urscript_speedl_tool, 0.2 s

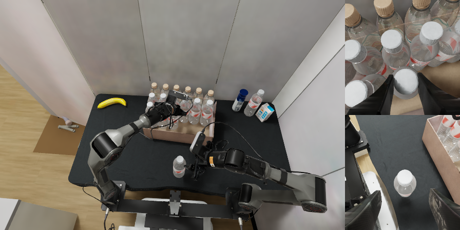R 71 777 266, -57 78 28, 44 0 90, 61. L 2 835 564, 20 77 61, 93 4 -36, 32. Camera 1057, 0 85 53, 100 0 0

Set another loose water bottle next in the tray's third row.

speedl(in_tool([0.000, 0.000, 0.000, 0.00, 0.00, 0.00]), a=5) # right
rq_move(96) # right
speedl(in_tool([-0.051, -0.004, 0.033, 0.00, -0.19, -0.02]), a=5) # left
rq_move(255) # left
